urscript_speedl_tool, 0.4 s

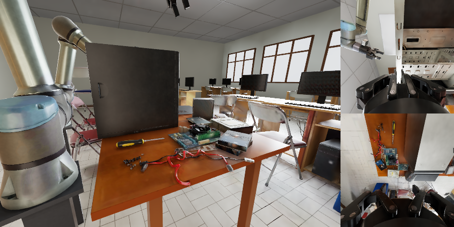R 50 -287 660, 38 91 19, -40 -3 92, 82. L -149 -146 870, 78 -2 -62, 2 100 1, 15. Camera 271, 0 24 97, 100 0 0

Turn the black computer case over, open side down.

speedl(in_tool([0.000, 0.000, 0.000, 0.00, 0.00, 0.00]), a=5) # right
rq_move(16) # right
speedl(in_tool([-0.004, 0.004, -0.007, 0.02, 0.02, -0.01]), a=5) # left
rq_move(254) # left
